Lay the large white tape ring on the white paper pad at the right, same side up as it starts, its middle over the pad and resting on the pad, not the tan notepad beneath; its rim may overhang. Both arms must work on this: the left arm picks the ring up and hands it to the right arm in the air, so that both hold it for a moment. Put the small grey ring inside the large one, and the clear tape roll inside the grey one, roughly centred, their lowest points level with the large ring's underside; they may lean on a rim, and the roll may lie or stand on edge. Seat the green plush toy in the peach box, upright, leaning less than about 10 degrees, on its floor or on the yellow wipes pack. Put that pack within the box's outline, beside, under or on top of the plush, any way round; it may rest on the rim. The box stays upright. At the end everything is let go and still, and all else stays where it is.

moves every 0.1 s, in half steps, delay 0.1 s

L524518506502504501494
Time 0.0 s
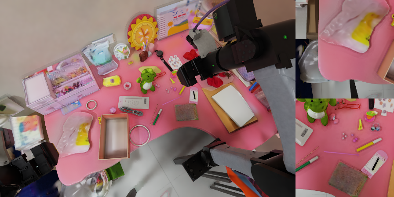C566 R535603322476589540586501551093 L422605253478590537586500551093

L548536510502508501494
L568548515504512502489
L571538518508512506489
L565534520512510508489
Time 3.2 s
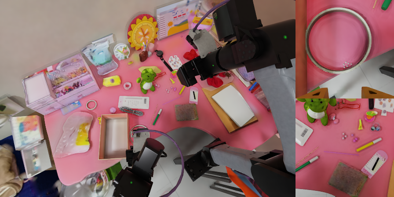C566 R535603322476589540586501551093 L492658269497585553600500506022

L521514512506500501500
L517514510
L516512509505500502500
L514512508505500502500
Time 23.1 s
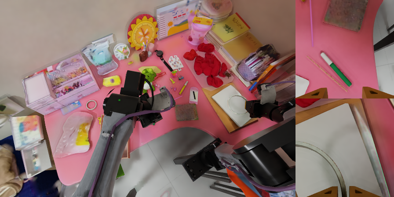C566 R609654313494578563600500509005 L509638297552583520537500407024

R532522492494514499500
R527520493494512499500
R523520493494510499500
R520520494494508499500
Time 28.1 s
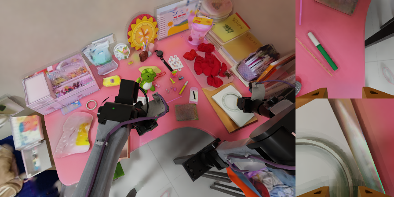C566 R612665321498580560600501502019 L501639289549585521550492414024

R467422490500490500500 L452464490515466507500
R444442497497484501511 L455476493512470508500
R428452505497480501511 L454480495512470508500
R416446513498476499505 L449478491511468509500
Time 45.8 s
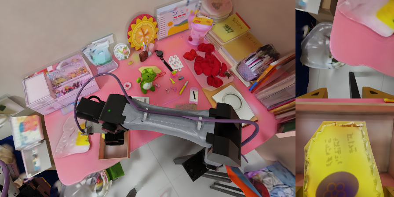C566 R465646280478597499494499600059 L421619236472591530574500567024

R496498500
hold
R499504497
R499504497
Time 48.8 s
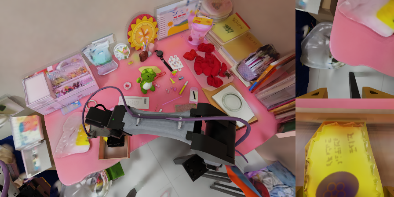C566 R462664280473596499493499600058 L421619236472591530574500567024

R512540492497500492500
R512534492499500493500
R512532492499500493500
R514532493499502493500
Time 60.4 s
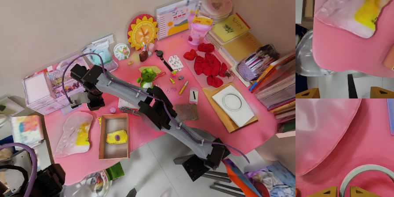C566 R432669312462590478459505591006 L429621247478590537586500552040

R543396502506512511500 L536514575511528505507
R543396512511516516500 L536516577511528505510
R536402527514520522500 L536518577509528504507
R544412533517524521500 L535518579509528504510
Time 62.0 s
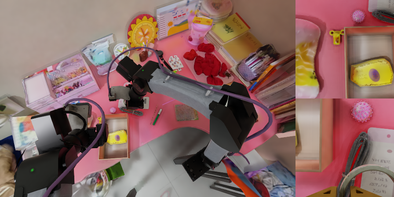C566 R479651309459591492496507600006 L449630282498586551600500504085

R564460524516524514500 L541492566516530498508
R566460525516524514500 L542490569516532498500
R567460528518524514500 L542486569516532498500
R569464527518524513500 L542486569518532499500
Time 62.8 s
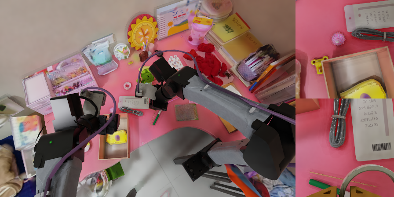C566 R504652309459591502519507598006 L457633295509584554599500484092

R549466522517516510500 L538488552515526496500
R547466521517514510500 L539488550515526496500
R558474517516514509500 L540486553515528496500
R577480515515518507500 L545490562515530496500
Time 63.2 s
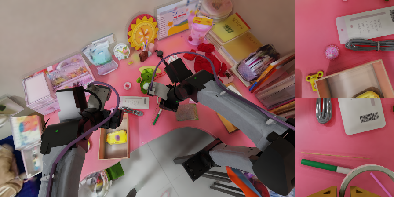C566 R515652311459591509531505595006 L460634300514583554597499476092

R553474513514510508500 L541490551513526495500
R549472509512508508500 L542492549513526495500
R557476506512510508500 L543488552513528495500
R575480503510514507500 L547488561516530494500
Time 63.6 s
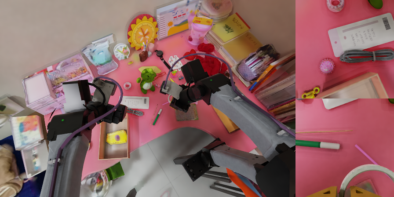C566 R527652312460590515541503591006 L463635306520582554595499468092

R553478499510508507500 L542490549513526495500
R550478500510506507500 L543494546511526494500
R556482501510506507500 L543492550512528492500
R574482502512512508500 L547492556514532493500
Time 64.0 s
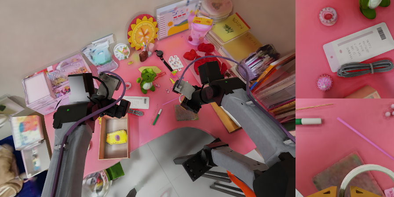C566 R538653312462590519551503586006 L467635312525580554592498460092

R552480501513506506500 L544494544511528494500
R548480500513504506500 L545496542511528494500
R555480500511504505500 L548494545512528492500
R574482502511510505500 L549496552512530492500
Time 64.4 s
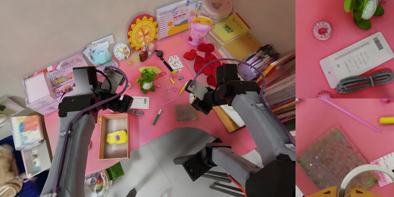C566 R550654312464590523559503580006 L470636318531579553588499452092

R554482502512506503500 L545498542510526493500
R549484502512502503500 L546500540510528493500
R556488503509504504500 L547498541510528493500
R573490504509510504500 L549500546508532492500
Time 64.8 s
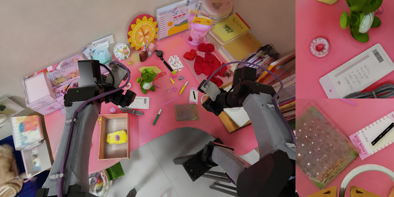C566 R562654312466590528567502574006 L473636325536577553583500445092

R554486507510506502500 L545504531506528492500
R554480511513504501500 L548510526501528492500
R563478515513506501500 L548510524501528492500
R582478517513512501500 L554508535504532491500
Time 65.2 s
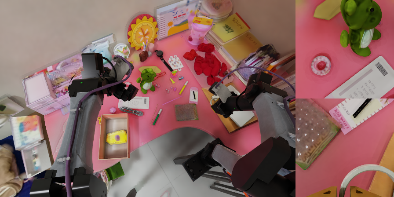C566 R573657310468590529574505568006 L477636332541575552578501438092

R564474520513508499500 L549512522501528492500
R564472520516506498500 L544514513499526493500
R565474520514506498500 L542512508497524492500
R572476519514510498500 L541508512500522491500
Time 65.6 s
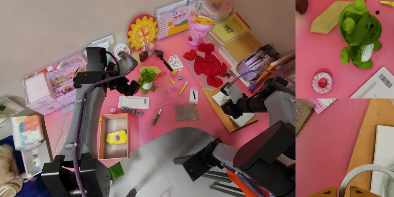C566 R584658310470590532579505561006 L480637337545574550573502431092

R566476519515508496500 L540512509497522492500
R546472520515502496500 L537514501495518491500
R542472523516502494500 L532512497495516491500
R540472524516502494500 L531512490495514491500
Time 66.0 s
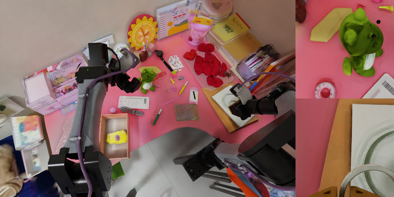C566 R591659309472590533583506556006 L481638339548573549570502429092

R540472522515504496500 L528508491497512492500
R540472524516502494500 L527508493497512492500
R539472526514502493500 L527508494496512494500
R537472525514500493500 L524510495498510495500
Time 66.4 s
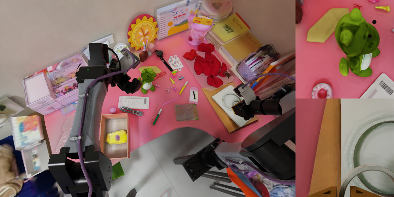C566 R595659309472590534585506553006 L483638339550573547568501427092

R537472525514502493500 L515508496497506497500
R538472523514502493500 L507506494
R531472523514500493500 L500504496
R527472523514498493500 L498504499
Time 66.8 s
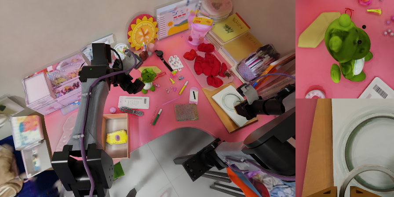C566 R597659309473590534586506551006 L485638338553572545566499425092

R523472523514498493500 L498504499
R521472522514498493500 L498504499
R521472522514498493500 L497504501
R521472522514498493500 L497504501
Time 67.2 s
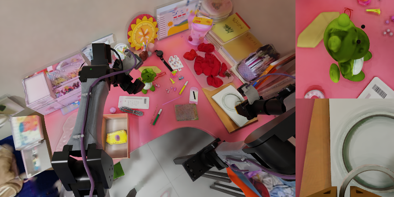C566 R598659310473590535586505551006 L485638338553572545566499425092

R515476520513498495500 L497504501
R508486512508498497500 L497502501
R503492508
R503496503
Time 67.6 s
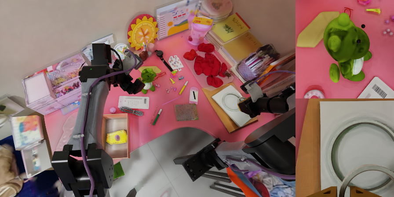C566 R600656312475588539585501552006 L485638338553572545566499425092

R501498503
hold
hold
R497514507 L514514508
R493526515 L528526515500496500500
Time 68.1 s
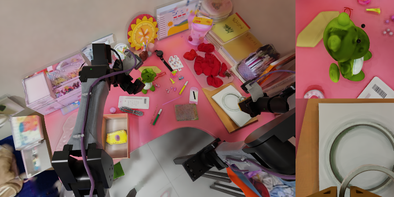C566 R600656312475588540585500552006 L485639338553572545566499425092

R488546523 L548542526502494501500
R478566525 L559552535504492502500
R477560516496504505500 L542540534504492502500
R484554512497506503500 L529536539505490502500
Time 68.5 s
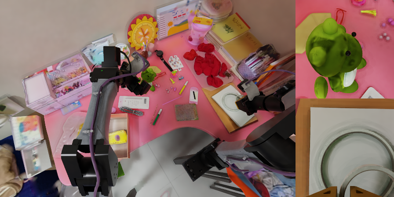C566 R599662316475588540584499554006 L495646340554573542565496424092

R491546511497506501500 L517530540508490501500
R490540507497504503500 L511518540510490502500
R488538501494504504500 L516516538510492502500
R488534497494504504500 L517512536510494502500
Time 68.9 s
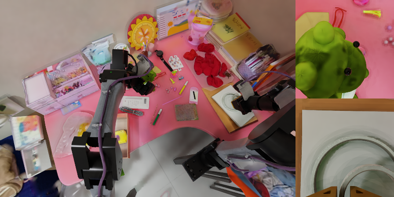C566 R599665319477588542585497553006 L497652342552574543567495426092

R485534495494504504500 L517508536510494502500
R484534493493504506500 L516504533510496502500
R484530491493504506500 L514498533511496500500
R486528492493502506500 L513494530511496500500
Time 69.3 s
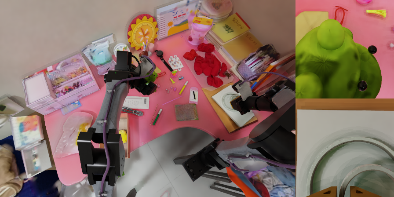C566 R599667319477588542585497553006 L499656344552574543567496426093

R484528491493502506500 L512494532511496500500
R484528491493502506500 L512494532511496500500
R483526490493502506500 L512494532511496500500
R483524490493502506500 L509488528511496500500
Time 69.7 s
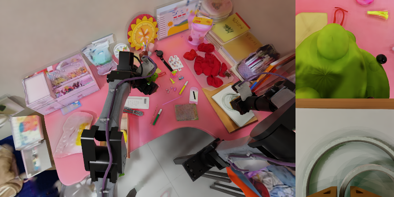C566 R599668319477588542585497553006 L500658346552574542567495426093

R483524490493502506500 L506484525513496501500
R482522487493502506500 L505480524512496503500
R482522487493502506500 L503480523512496503500
R482522487493502506500 L504480521512496503500
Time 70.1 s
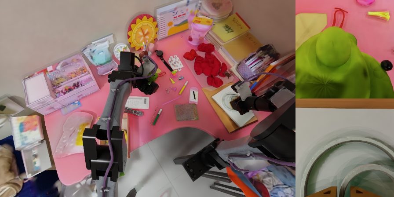C566 R599669319477588543585497553006 L501658346552574543567495426093

R486516492493502506500 L502482521511496500500
R494510495495502502500 L503482519511496500500
R497504497 L500484515508498501500
L500488511
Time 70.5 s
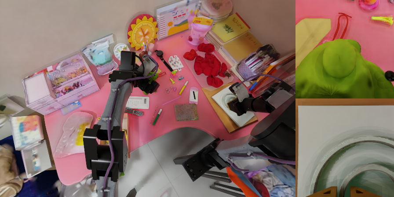C566 R597671319475588541585500552006 L501657348551573546568498427093

L499490506
hold
L499504497
L499504497
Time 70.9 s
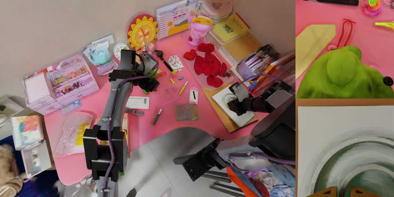C566 R597671319475588541585500552006 L501656349551572547569500427093

L499504497
L499504497
L499504497
L499504497
L499504497
L501504498
hold
R501500498500500500514 L499504497498500499494
R501500498500500500509 L499504497498500499494
R501500498500500500505 L499502497498500499489
L501504498498500499489
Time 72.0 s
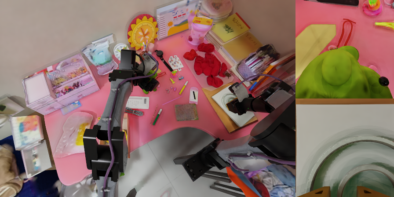C566 R597671318476588540585499552015 L501656349551572547569500427084

L501504498498500499489
L499502497498500499489
L501502498498500499489
L499502497498500499489
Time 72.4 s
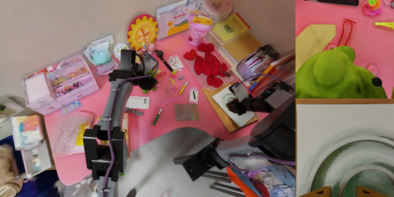C566 R597671318476588540585499552015 L501656349551572547569500427071

L501502498498500499489
L501502498498500499494
L501502498498500499494
R498486499 L501486498500500500494
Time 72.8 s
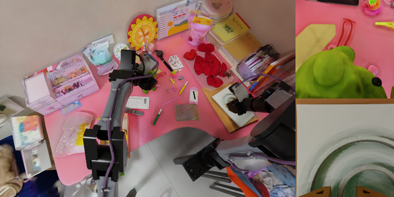C566 R597671318476588540585499552015 L501656349551572547569500427070

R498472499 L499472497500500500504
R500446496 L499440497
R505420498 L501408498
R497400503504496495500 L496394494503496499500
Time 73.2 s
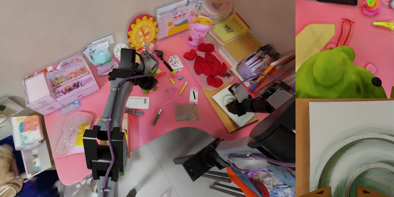C566 R596668316474589537585503552015 L501650350551572547569500427065

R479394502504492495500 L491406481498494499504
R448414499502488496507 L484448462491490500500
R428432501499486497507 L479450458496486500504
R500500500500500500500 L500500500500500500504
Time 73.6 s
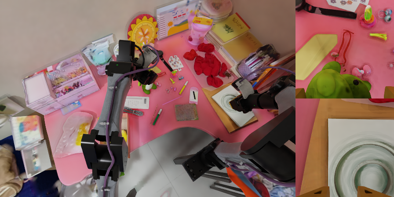C566 R590655316475590537582499557022 L501647347550574545570496429058

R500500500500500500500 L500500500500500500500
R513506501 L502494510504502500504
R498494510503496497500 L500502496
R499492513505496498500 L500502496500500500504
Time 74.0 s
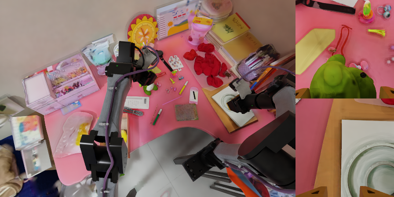C566 R590657314475590535583502556022 L501646347550574546571496429050

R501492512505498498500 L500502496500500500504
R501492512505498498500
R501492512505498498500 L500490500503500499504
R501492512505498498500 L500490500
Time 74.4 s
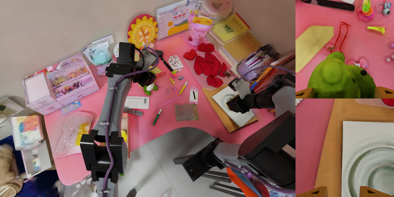C566 R590657314475590535583502556022 L501648347550574545571495429042

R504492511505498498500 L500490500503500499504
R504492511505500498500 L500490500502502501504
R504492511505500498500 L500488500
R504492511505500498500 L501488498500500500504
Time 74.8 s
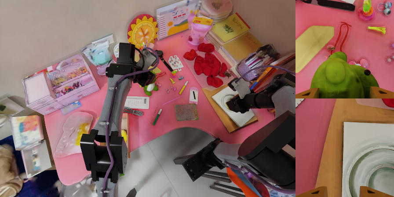C566 R589657315474590535583502556022 L501648347550574545571496429035

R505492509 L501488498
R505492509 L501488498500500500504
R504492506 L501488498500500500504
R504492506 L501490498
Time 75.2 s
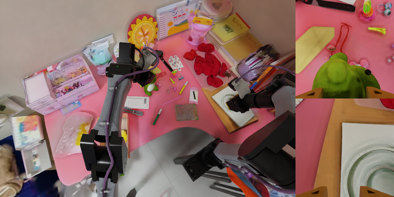C566 R590656315475590535583501557022 L501647347550574546571496429027

R502494505 L500496496500500500504
R501496503
L501500498500500500504
L501500498500500500504
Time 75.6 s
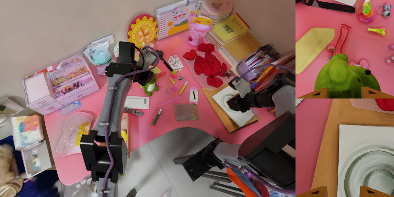C566 R590656316475590536582500557022 L501646347550574546571496429020

hold
L501500498500500500504
hold
L501502498500500500504
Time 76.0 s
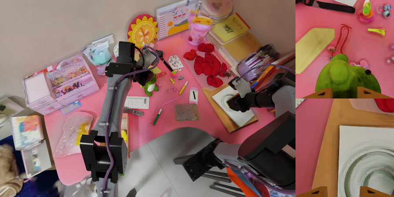C566 R590656316475590537582500557022 L501646347550574546571496429013

L501504498500500500504
L500504500
L500506500498500499504
L500506500
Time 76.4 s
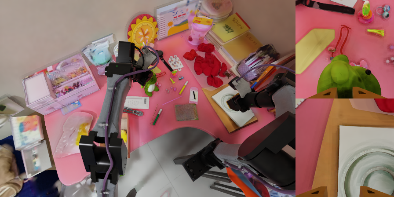C566 R590656316475590537582500557022 L501645347550573546571497429006

L500508500498500499504
L500508500
L501508498497500501504
L499508497
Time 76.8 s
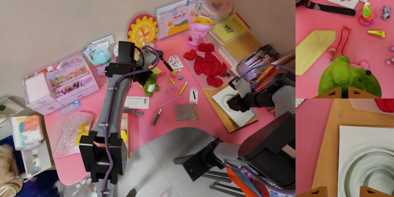C566 R590656316475590537582500557022 L501645347550573547571497429000

L499510497496500500504
L499510497
L496494494
L491482490497500501500
L484470477498500504539
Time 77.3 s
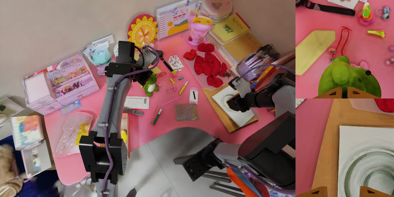C566 R590656316475590537582500557022 L501645347550574546571496429000

L474460469499500508539
L468456459498498510540
L467454461501498512540
L468452468506498511540
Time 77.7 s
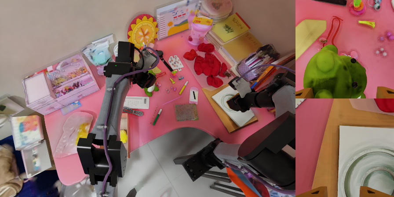C566 R590656316475590537582500557022 L500645340549578540570492429066

L468450479510498511527
L469456491511498509511
L469462495512496508500
L469464497512496508500
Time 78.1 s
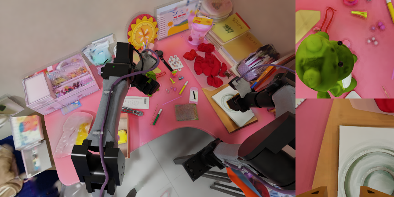C566 R590656316475590537582500557022 L499642336547579539570492429092

L468462494511496509500
L469456497514496508500
L468454494512498508500
L470456498512498508500
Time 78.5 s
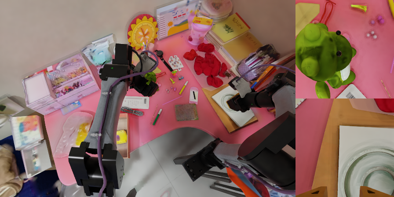C566 R590656316475590537582500557022 L497642334546580538571492430092

L472460503512498508500
L478462505513498506500
L479462508515498507500
L479460508515498507500
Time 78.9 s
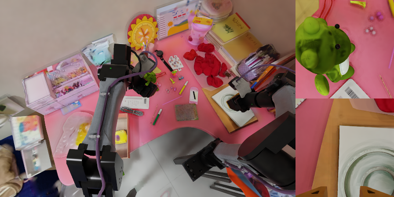C566 R590656316475590537582500557022 L497642333546581537571492430092

L479460508515498507500
L481464509514498504500
L488476508510498502500
L495492506
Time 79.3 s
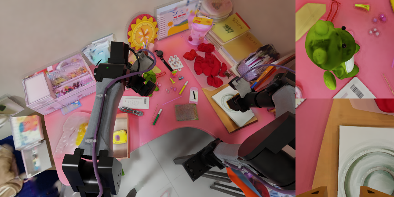C566 R590656316475590537582500557022 L494637334544580542572497430092

L501504507
L503508508
L503504508
L504506506
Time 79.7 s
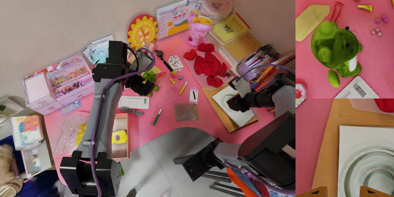C566 R590656316475590537582500557022 L494636334543580543572498431092

L503506503
L504508502
L502508501
L502506501
